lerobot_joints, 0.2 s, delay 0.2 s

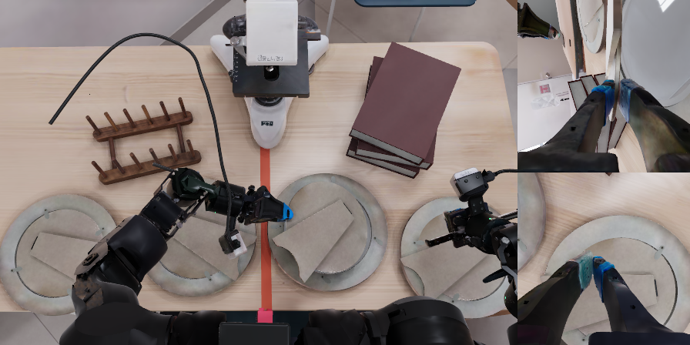R joints -27 56 14 88 50 24 -41, 235 -334 118, 45 14 -88, 30 -95 0, 0. L joints -33 -19 57 50 72 19 -63, 246 -45 104, -16 -91 -39, 6 39 -92, 3. Camera 7 3 998, 34 1 -94, -2 -100 -1
{"right_j1.pos": -27.1, "right_j2.pos": 55.6, "right_j3.pos": 13.6, "right_j4.pos": 88.4, "right_j5.pos": 49.7, "right_j6.pos": 24.2, "right_j7.pos": -41.4, "right_grip.pos": 0, "left_j1.pos": -33.0, "left_j2.pos": -18.6, "left_j3.pos": 56.6, "left_j4.pos": 50.2, "left_j5.pos": 71.9, "left_j6.pos": 19.2, "left_j7.pos": -62.8, "left_grip.pos": 4}

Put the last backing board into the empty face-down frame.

{"right_j1.pos": -27.1, "right_j2.pos": 55.6, "right_j3.pos": 13.6, "right_j4.pos": 88.4, "right_j5.pos": 49.7, "right_j6.pos": 24.2, "right_j7.pos": -41.4, "right_grip.pos": 0, "left_j1.pos": -33.6, "left_j2.pos": -16.7, "left_j3.pos": 57.1, "left_j4.pos": 46.6, "left_j5.pos": 72.1, "left_j6.pos": 21.4, "left_j7.pos": -62.9, "left_grip.pos": 0}
